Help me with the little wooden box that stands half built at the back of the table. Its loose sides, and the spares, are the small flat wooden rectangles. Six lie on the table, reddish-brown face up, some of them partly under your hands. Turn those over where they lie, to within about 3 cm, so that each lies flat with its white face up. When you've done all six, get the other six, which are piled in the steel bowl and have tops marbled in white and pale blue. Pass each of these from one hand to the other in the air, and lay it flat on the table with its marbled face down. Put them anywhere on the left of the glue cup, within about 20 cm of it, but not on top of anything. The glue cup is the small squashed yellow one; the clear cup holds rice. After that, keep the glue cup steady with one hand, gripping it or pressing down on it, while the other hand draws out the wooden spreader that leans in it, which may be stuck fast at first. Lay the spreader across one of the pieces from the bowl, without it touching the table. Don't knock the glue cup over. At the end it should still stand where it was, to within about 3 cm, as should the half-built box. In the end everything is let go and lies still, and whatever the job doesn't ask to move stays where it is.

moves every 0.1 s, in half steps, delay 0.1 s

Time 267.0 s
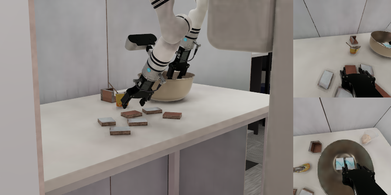C512 R524566632473591531576500565046e594466606 L488576563462575555582500557061e493468514

L502526501e500530484
L506522499e498528483
L504520498
L506516499
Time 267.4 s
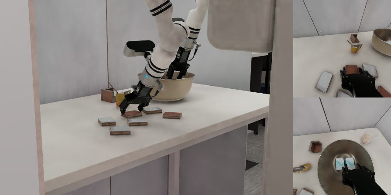C512 R524566632473591531576500565046e594466606 L487581563462575554582500557061e493473512

L504512498
L504508498500500500494
L506506499500500500494
L504504501500500500488e495512491
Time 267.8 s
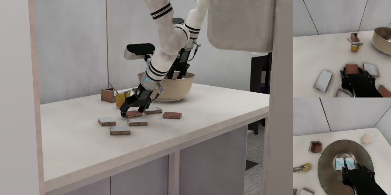C512 R524566632473591531576500565046e594466606 L488583563462575554582500557058e493474511

L503502500500500500488e493510489
L498492499501498498488
L498484499501498498494
L498476503518476481494
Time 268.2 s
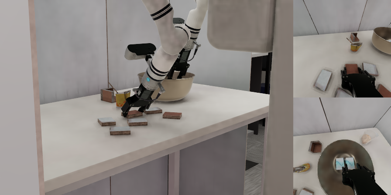C512 R524566632473591531576500565046e594466606 L488582563462575554582500557055e492476510

L499474504533454465494
L494478501544438451504
L496482502551428439500
L493486502552428434500
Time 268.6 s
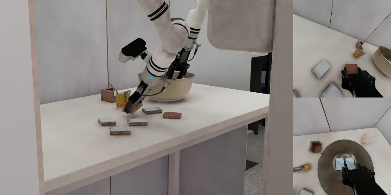C512 R524566632473591531576500565046e594466606 L488577564463571560551461577055e486479502

L493488505552430434500
L492492507550432430500
L494494508552434429500
L490494510550436427500e519552413
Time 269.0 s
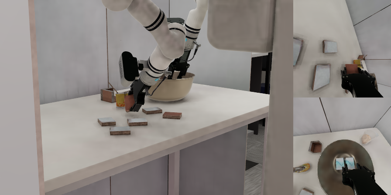C512 R524566632473591531576500565046e594466606 L487574567465564568480423561055e483489485

L494498511550438425500
L496502512552440422500
L498504512551444420500
L498508512549446419500
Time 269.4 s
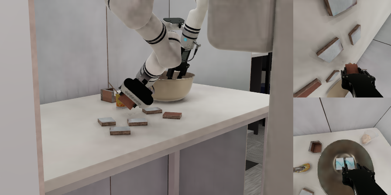C512 R524566632473591531576500565046e594466606 L485572570466556576420440507055e489498469

L497510513549448419500
L504512508538462436500
L505510504526474454500e522510495
L505506504513488477500e503502502
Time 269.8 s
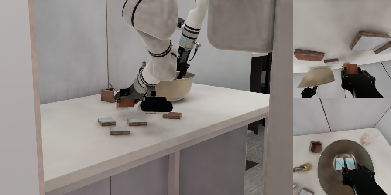C512 R524566632473591531576500565046e594466606 L484574572466548581407499462055e499504462

L505500504
L505498504
L503498502
L503498502
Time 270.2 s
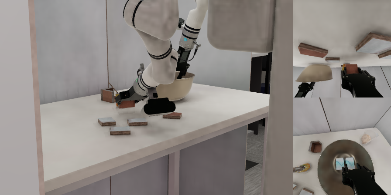C512 R524566632473591531576500565046e594466606 L484574572467547581408501462055e500504462

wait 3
L503506500500500500509
L503514500
L505520494
L506520489
L509516479496500499500
